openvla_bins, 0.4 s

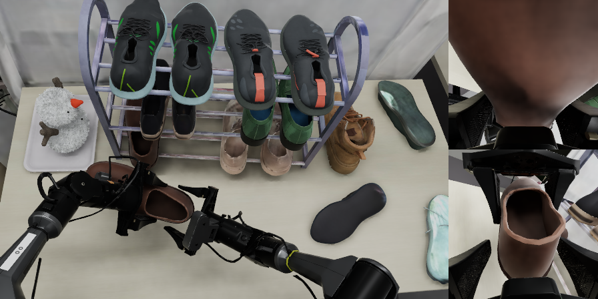R -111 142 893, -84 -32 44, 34 -94 -2, 97. L -163 121 879, 56 21 80, 28 -96 5, 79. Camera 1046, 9 -44 -90

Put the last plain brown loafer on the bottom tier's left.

128 128 128 129 129 127 108 128 128 128 128 128 128 98
